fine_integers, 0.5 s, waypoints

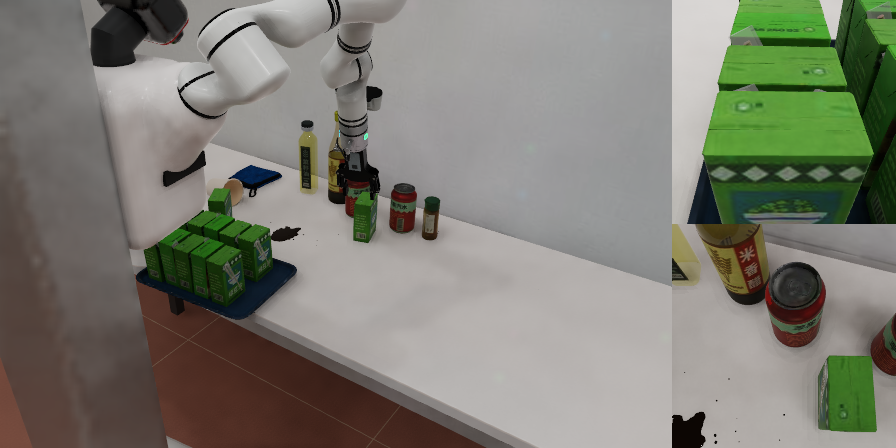R 444 -190 150, 31 6 -95, 18 -98 0, 56. L 195 148 14, 0 -72 -69, -100 1 0, 0. Camera -659 -744 788, 75 42 -51, 49 -87 0
44429,-18987,15021,-30553,-2757,-5020,5555,19530,14784,1430,17396,-17562,7410,0

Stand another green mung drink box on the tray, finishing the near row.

49609,-18045,10432,-30550,-2745,-5044,5647,19552,14771,1427,17410,-17555,7417,0
